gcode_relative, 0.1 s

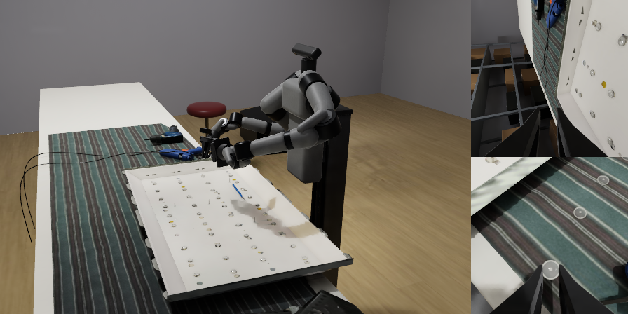R 323 -344 37, 55 52 -65, 69 -73 0, 14. L 405 46 198, 19 -93 -30, -6 30 -95, 15. Camera 913 1702 812, -32 -88 -34, -94 34 0

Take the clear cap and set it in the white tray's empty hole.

T1 G91 G1 X4.2 Y9.1 Z18.3 A1.8 B-0.7 C2.8 S8.3
T2 G91 G1 X0.0 Y0.0 Z0.0 A0.0 B0.0 C0.0 S14.6
